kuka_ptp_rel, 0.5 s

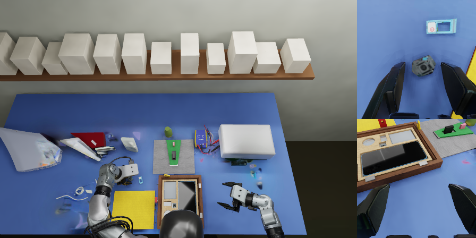R joints -4 -64 -1 -11 38 5 64, 226 -156 94, 26 82 -50, 95 -31 -1, 75. L joints -71 73 -77 33 -30 4 -65, 296 261 12, 6 -33 -94, -97 -25 2, 43. Camera 49 15 1095, 46 2 -89, 4 -100 -1

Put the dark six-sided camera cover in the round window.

R: GRIP(75.2)
L: PTP_REL {A1 0.01, A2 -0.24, A3 -0.20, A4 0.26, A5 -0.03, A6 -0.18, A7 0.16}
L: GRIP(43.6)
